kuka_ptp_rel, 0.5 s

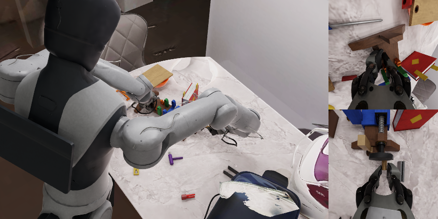R joints 7 -66 -83 -48 -19 -32 -49, 516 -247 47, 20 68 -70, 98 -14 14, 14. L joints 9 -80 20 -72 -121 21 58, 513 54 44, 50 10 -86, 83 -36 44, 0. Camera -613 -669 1398, 60 35 -72, 50 -87 0

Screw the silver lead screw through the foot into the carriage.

R: PTP_REL {A1 0.42, A2 0.19, A3 -0.07, A4 0.03, A5 -0.16, A6 -0.16, A7 -0.16}
R: GRIP(32.5)
L: PTP_REL {A1 -0.16, A2 0.17, A3 -0.08, A4 -0.57, A5 -0.20, A6 -0.14, A7 0.49}
